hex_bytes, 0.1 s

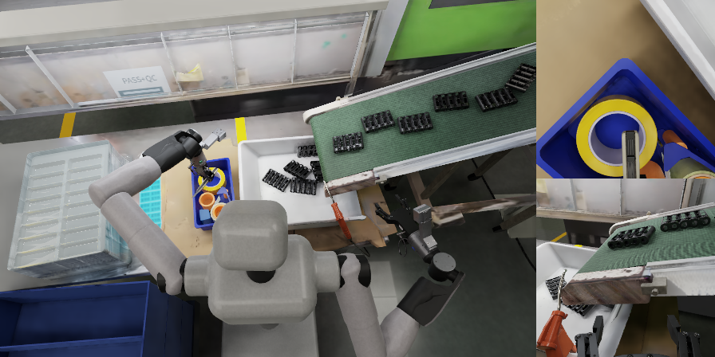R 390 1012 449, -37 24 90, 92 0 38, 70. L -272 1168 633, 4 100 0, 84 -3 -55, 17. Camera 1287, -2 88 48, 100 2 0

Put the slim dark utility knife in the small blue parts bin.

8008008008008008000008587E980C80A7F67D7FFF
